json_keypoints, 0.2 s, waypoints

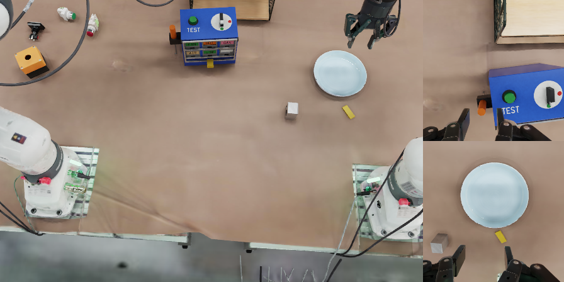R 382 -389 210, -29 -2 -96, 3 -100 1, 53. L 499 175 278, -2 0 -100, 1 -100 0, 35. Camera -250 19 1061, 34 2 -94, 6 -100 0
{"right": {"points": [416.2, -386.3, 325.1, 381.0, -352.3, 209.5, 383.0, -425.5, 210.6]}, "left": {"points": [501.6, 174.4, 397.9, 499.0, 147.2, 277.8, 498.3, 201.9, 277.9]}}

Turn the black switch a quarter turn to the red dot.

{"right": {"points": [394.6, -379.1, 318.0, 363.0, -342.4, 202.2, 363.4, -416.5, 202.3]}, "left": {"points": [495.9, 90.6, 368.4, 497.6, 63.0, 248.4, 492.5, 118.1, 248.4]}}
